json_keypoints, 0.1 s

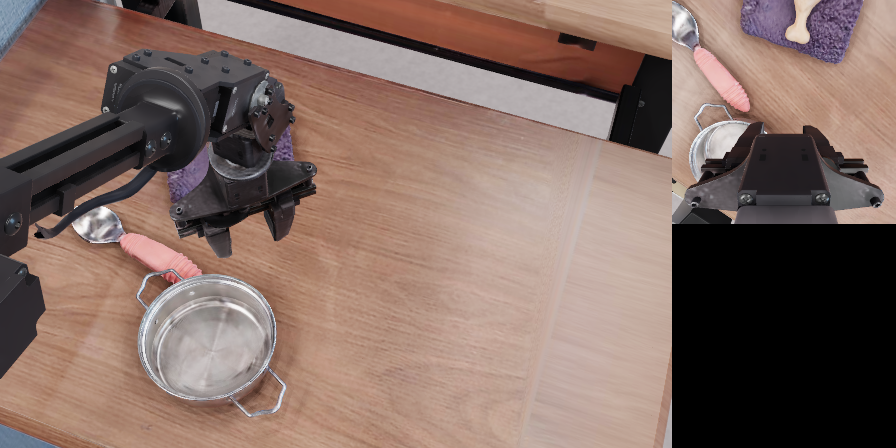R 322 -8 76, 4 4 -100, 68 -73 0, 33. Camera 29 -187 620, 50 19 -85, 36 -93 0
{"arm": {"points": [316.7, -13.0, 195.6, 303.6, 11.5, 75.9, 339.6, -26.9, 75.7]}}

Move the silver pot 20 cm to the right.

{"arm": {"points": [300.5, -24.7, 193.8, 285.9, -4.6, 73.9, 320.7, -38.6, 73.8]}}
